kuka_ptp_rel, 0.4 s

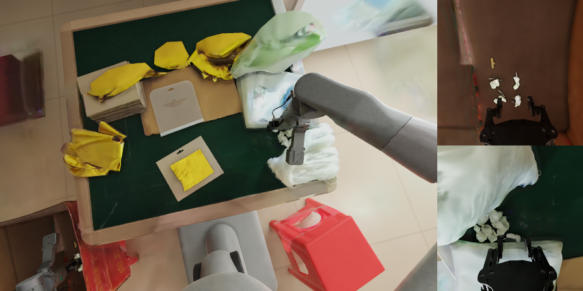R joints 93 58 -117 -88 -22 -46 55, 415 -318 45, -1 0 -100, 17 99 0, 41. L joints -21 80 93 -74 -93 13 6, 120 596 -183, 6 19 -98, 12 -98 -18, 49. Camera 284 -70 703, 19 -4 -98, -24 -97 -1

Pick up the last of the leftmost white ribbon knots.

R: PTP_REL {A1 -0.59, A2 -0.04, A3 0.06, A4 0.25, A5 -1.28, A6 0.34, A7 -1.21}
R: GRIP(0.0)
L: PTP_REL {A1 0.00, A2 0.00, A3 0.02, A4 0.04, A5 0.00, A6 0.01, A7 0.05}
L: GRIP(50.0)
